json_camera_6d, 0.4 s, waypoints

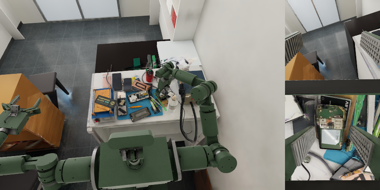R 153 -10 1288, -6 51 86, -83 46 -32, 57. L -573 15 803, -9 -60 79, 96 15 23, 85. Camera 1125, -1 -53 -85
{"right": {"position": [0.153, -0.010, 1.288], "rotation": [0.556, 0.732, -0.394, -0.829, 0.455, -0.324], "gripper": 0.057}, "left": {"position": [-0.573, 0.015, 0.803], "rotation": [0.257, -0.783, -0.566, 0.962, 0.153, 0.226], "gripper": 0.085}}

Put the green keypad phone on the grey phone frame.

{"right": {"position": [0.157, -0.007, 1.292], "rotation": [0.548, 0.734, -0.401, -0.835, 0.447, -0.322], "gripper": 0.058}, "left": {"position": [-0.573, 0.015, 0.803], "rotation": [0.257, -0.783, -0.566, 0.962, 0.153, 0.226], "gripper": 0.085}}
